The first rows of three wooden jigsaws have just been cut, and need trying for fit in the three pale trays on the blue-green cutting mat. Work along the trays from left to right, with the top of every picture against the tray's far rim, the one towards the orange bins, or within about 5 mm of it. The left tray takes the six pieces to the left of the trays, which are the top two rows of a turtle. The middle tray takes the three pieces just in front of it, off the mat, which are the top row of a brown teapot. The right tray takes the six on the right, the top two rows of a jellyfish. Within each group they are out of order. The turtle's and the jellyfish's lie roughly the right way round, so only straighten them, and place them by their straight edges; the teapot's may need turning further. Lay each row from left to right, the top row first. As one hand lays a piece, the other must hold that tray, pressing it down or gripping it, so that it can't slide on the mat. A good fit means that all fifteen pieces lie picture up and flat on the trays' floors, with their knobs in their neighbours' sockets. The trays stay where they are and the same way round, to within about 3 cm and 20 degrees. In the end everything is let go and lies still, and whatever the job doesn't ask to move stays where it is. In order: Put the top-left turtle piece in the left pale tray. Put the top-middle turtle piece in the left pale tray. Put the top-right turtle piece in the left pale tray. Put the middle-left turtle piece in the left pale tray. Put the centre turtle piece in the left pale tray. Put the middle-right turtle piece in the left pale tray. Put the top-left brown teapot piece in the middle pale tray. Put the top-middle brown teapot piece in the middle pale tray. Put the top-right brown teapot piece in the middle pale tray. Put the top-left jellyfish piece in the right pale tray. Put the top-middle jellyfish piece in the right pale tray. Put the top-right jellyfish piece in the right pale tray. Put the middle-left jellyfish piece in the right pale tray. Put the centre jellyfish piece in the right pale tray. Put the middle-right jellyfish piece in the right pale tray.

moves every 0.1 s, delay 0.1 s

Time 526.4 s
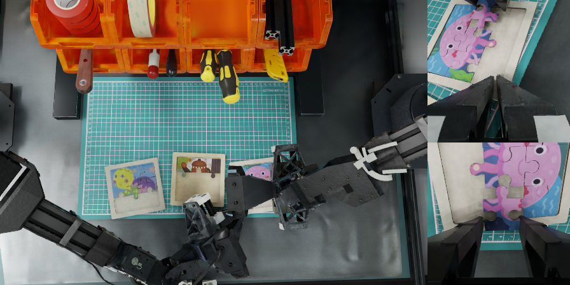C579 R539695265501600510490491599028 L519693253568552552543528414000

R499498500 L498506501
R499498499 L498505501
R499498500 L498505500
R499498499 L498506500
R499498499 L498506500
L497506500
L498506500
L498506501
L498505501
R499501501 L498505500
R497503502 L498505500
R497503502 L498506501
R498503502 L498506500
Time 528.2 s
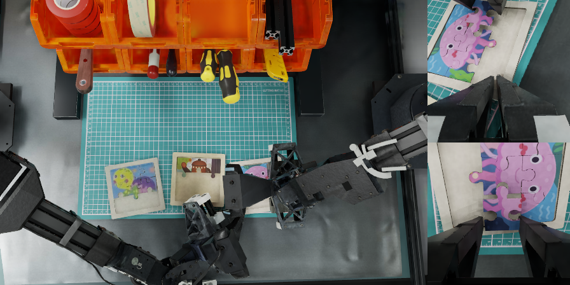C579 R538694265499600508490492599028 L519693253568552552543528414000

R502506501 L498506501
R502506501 L498505500
R502506502 L498505500
R502506502 L497506500
R502505501 L497506500
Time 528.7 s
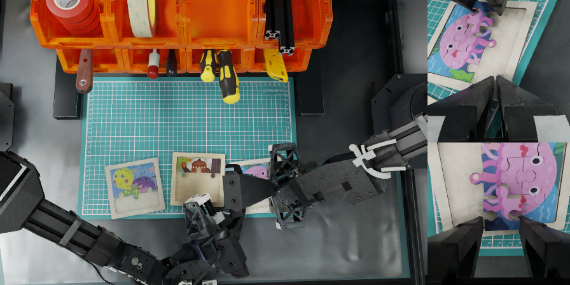C579 R538695265499600509490491599028 L519693253568552552543528414000

R502503501 L498505501
L498505501
L498506501
L498506500
L498505500
L497506500
L497506500
L498506501
L498505501
L498505501
L498505500
L498506501
R500497500 L498506501
R500494500 L498506500
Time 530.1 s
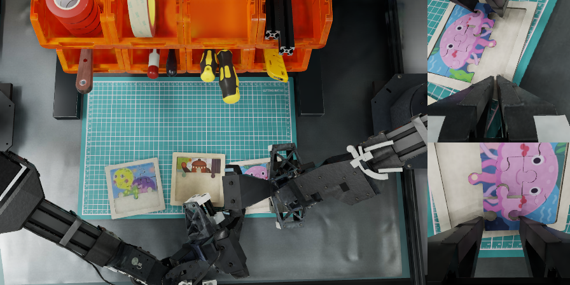C579 R538695265500600509490491599028 L519693253568552552543528414000

R501495498 L497506500
R501496496 L497506500
R500496495 L498506501
R500497495 L498506501
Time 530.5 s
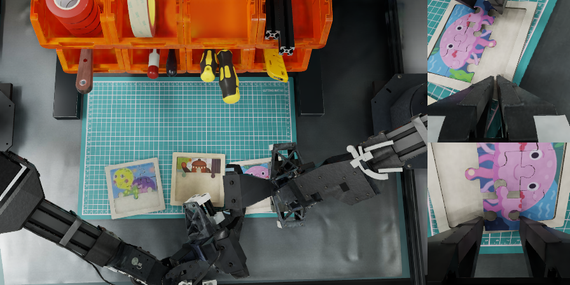C579 R539695266501599510490490599028 L519693253568552552543528414000

R499497496 L497506501
R499498497 L497506500
R498498498 L498505501
R498499498 L498506501
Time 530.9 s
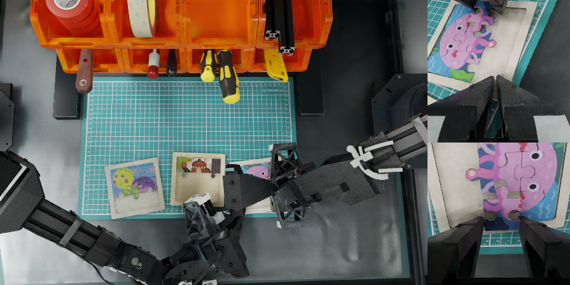C579 R539695266501600510490490599028 L519693253568552552543528414000

R498499499 L498506501
R497499499 L498506500
R498499499 L498506500
R499500499 L497506500
R499501499 L497506500
L498506501
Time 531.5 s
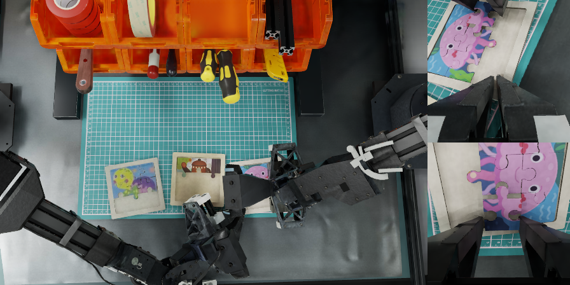C579 R538695265500600509490491599028 L519693253568552552543528414000

L498506501
L497506501
L497506500
L498506501
L498506501
L498506501
L498505500
L497506500
L497506500
L498505501
L498506501
L498506501
L498505500
R499500501500501500514 L497506500
R500501500500501500509 L497506500
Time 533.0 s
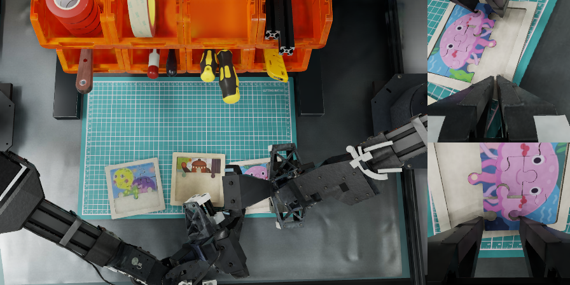C579 R538696265500600509490491599032 L519693253568552552543528414000

L498505501
L498505501
L498506501
L498506501
L498505500
L497506500
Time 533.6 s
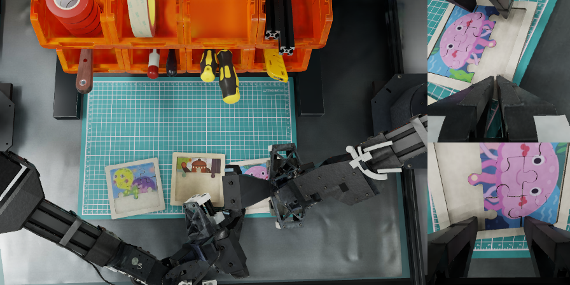C579 R538696265500600509491491599037 L519693253568552552543528414000

L497506500
L498506501
L498506501
L498505501
L497506500
L497506500
L498506501
L498506501
L498506501
L498505500
L498506500
L497506500
R500495500 L499501501
R499491500 L501497502
R505487502 L501493501
R510482504 L501489501
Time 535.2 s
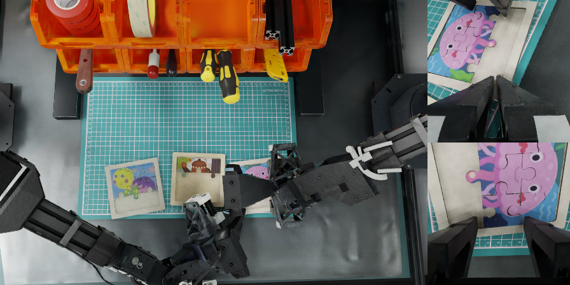C579 R539695266501600510491490599037 L519693253567553552543529414000

R522478506499499501519 L501486501
R532478506500499501519 L500482501
R531480505500499501512 L501480500
R533480503 L496478500
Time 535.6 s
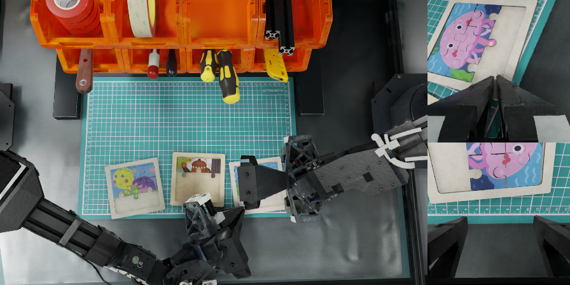C579 R547689269501600510492490599055 L519693253566555551542530414000

R535479503 L492474500
R532481503 L491474500
R521488501 L481472498500499498540
R511495499 L473471496499500498540
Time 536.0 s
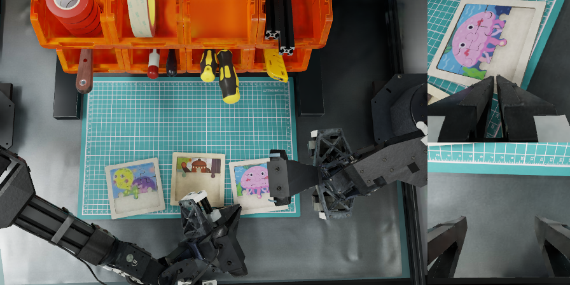C579 R556683270500600510491490599055 L515689255565555553543530415010

R505498499 L471470495499500498540
R503499499 L480476496500501498527
R503499498 L484480498500500498514
R503499498 L485480500500500498505
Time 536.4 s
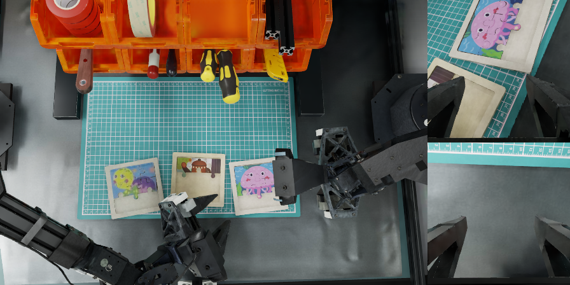C579 R557682270500600510491490599055 L507684253565555552543530415056

R502499498 L485479499
L487480498
L489483498
L490484499
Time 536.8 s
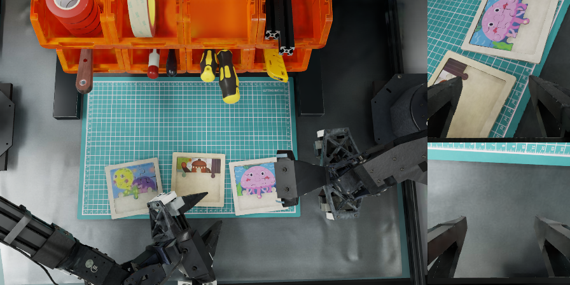C579 R557682270500600510490490599055 L503681253565555552543530415056

L491485499
L491485499
L492485498
L494486499
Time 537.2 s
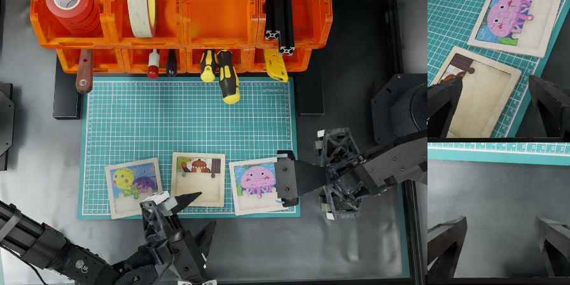C579 R557682270500600510490490599055 L500680253565555552543530415056

L496488499
L498490499
L498490499
L498490499
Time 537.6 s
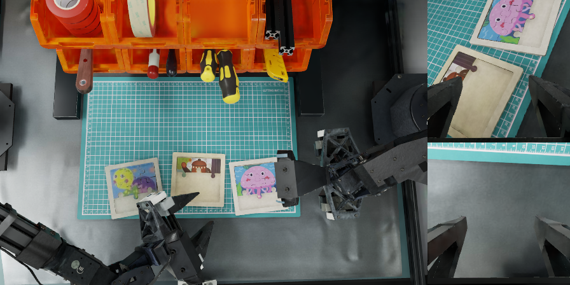C579 R557682270500600510490490599055 L500679253565554552543530415056

L498490499
L499493499
L500495499
L500498500
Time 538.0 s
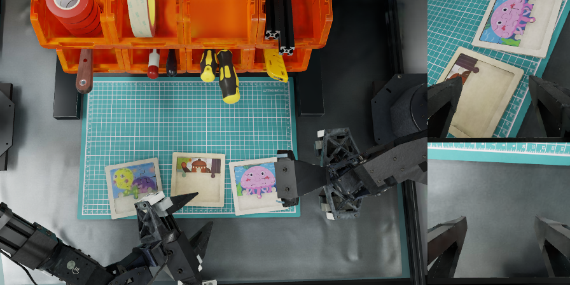C579 R557682270500600510490490599055 L499677253566554552544529415056

hold
hold
hold
hold
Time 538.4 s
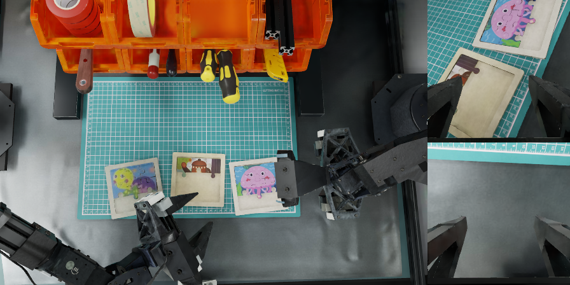C579 R557682270500600510490490599055 L499677253566554552544529415056

hold
hold
hold
hold
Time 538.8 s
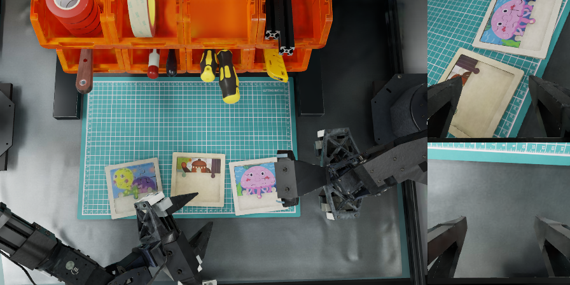C579 R557682270500600510490490599055 L499677253566554552544529415056

hold
hold
hold
hold
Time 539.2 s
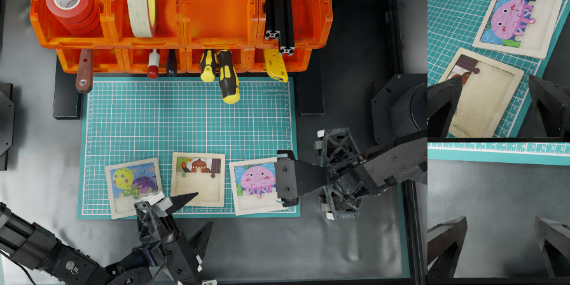C579 R557682270500600510490490599055 L499677253566554552544529415056

done
